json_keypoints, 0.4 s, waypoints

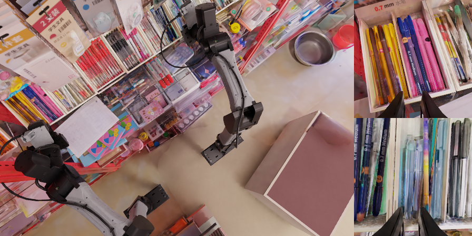R 473 -343 77, 80 -11 -60, -1 -99 16, 17. L 428 297 100, 93 -8 -36, -15 -97 -19, 18. Camera 62 7 802, 18 -13 -98, -59 -81 0
{"right": {"points": [377.8, -330.1, 148.5, 473.6, -324.9, 74.1, 473.1, -361.4, 80.1]}, "left": {"points": [316.4, 306.0, 143.6, 425.1, 278.4, 96.8, 430.9, 314.9, 103.8]}}

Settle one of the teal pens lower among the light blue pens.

{"right": {"points": [392.0, -341.5, 150.4, 484.3, -341.5, 71.6, 482.8, -377.9, 78.5]}, "left": {"points": [316.6, 306.0, 143.8, 425.2, 278.4, 97.0, 430.9, 314.7, 103.9]}}
